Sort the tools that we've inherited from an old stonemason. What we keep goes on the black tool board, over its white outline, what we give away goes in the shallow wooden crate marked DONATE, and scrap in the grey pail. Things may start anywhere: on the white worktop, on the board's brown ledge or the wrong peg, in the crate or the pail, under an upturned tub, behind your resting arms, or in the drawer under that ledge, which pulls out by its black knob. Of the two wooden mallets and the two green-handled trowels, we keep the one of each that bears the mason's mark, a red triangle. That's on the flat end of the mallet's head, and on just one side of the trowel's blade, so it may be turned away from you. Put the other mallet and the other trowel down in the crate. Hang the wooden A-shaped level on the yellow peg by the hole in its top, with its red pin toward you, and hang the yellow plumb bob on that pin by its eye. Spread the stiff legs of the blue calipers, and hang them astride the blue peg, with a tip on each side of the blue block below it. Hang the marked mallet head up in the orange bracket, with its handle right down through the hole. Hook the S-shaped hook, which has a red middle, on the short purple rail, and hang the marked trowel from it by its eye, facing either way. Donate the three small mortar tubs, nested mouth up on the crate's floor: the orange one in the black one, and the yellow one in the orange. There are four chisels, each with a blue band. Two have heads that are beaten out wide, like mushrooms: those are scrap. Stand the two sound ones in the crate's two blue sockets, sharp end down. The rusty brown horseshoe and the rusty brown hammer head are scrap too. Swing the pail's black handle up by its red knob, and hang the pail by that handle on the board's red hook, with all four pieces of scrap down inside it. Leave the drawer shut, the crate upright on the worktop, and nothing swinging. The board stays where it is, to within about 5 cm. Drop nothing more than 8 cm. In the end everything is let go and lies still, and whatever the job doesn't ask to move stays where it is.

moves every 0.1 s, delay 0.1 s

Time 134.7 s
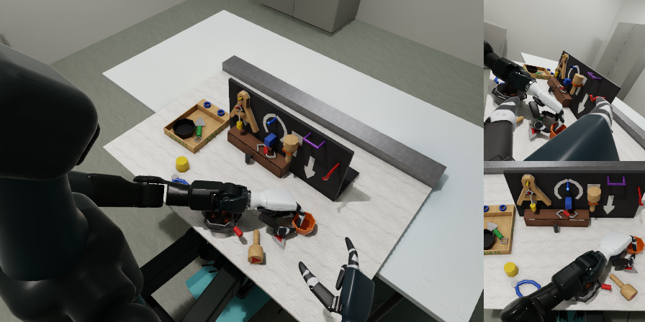C550 R546669328467506594587464533095e502697238 L539723370543569442588481543002e433696385

L500489500
L500478501
L501468500
L502465499
L502476498
L501488499
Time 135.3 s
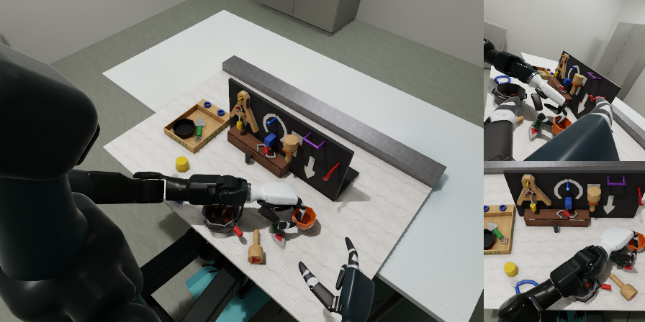C550 R546669328467506594587464533095e502697238 L538715371542570442589482542002e433695387

L500497499
hold
hold
L500499498
hold
hold
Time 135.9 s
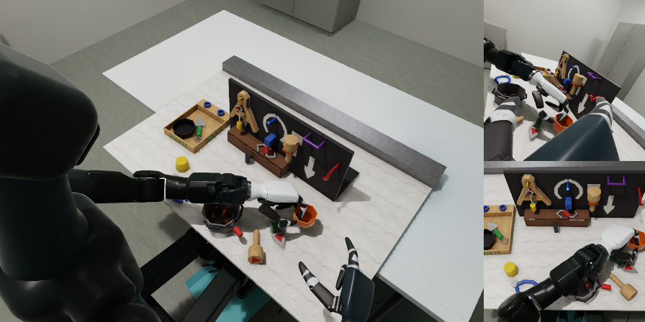C550 R546669328467506594587464533095e502697238 L538713371542570442589481542002e432695388

hold
L490498511497500500500
L480497522495499499500
L475497533495498498500
L472501534495498499500
L472500532496498498500
L472499532496498498500
